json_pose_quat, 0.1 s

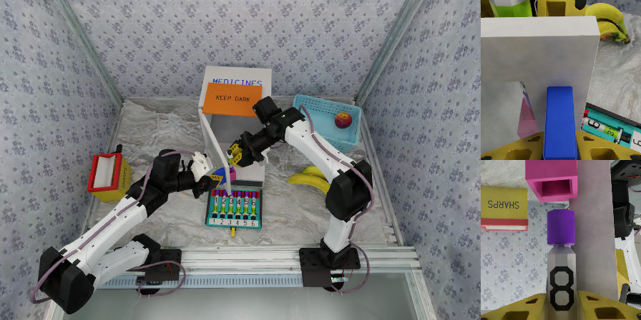R 259 23 257, -28 80 -53, -95 -32 1, 16. L 217 68 229, 35 -83 -43, -92 -39 1, 12. Camera -161 -1 978, 50 0 -86, -1 -100 0
{"right": {"position": [0.259, 0.023, 0.257], "rotation": [0.279, -0.710, 0.510, 0.397], "gripper": 0.016}, "left": {"position": [0.217, 0.068, 0.229], "rotation": [0.296, 0.706, -0.464, 0.445], "gripper": 0.012}}

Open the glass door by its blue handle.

{"right": {"position": [0.262, 0.022, 0.257], "rotation": [0.278, -0.711, 0.511, 0.394], "gripper": 0.000}, "left": {"position": [0.215, 0.071, 0.226], "rotation": [0.300, 0.701, -0.467, 0.448], "gripper": 0.000}}
